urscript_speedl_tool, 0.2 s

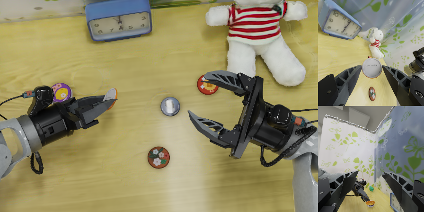R 70 749 240, -89 -33 31, 32 4 95, 66. L -110 932 291, 83 27 48, 49 -78 -40, 50. Camera 1047, 0 96 29, 100 0 0

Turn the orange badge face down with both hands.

speedl(in_tool([0.015, 0.000, -0.022, -0.05, 0.01, 0.04]), a=5) # right
rq_move(40) # right
speedl(in_tool([-0.042, -0.084, 0.062, 0.61, -0.37, 0.83]), a=5) # left
rq_move(126) # left
